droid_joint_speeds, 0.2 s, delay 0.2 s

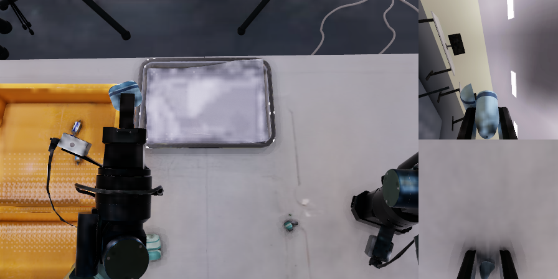R joints -23 -26 -11 -85 -25 87 105, 288 -377 13, 0 -1 -100, 35 94 -1, 25. L joints -18 23 -34 -107 75 -44 79, 424 124 320, 95 -4 32, -32 -16 93, 23. Camera 131 -6 860, 39 -1 -92, -1 -100 0

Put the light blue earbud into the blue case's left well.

[-0.01, 0.00, 0.00, 0.01, 0.00, 0.00, 0.00, 0.47, 0.00, 0.00, 0.00, 0.00, 0.00, 0.00, 0.00, 1.00]
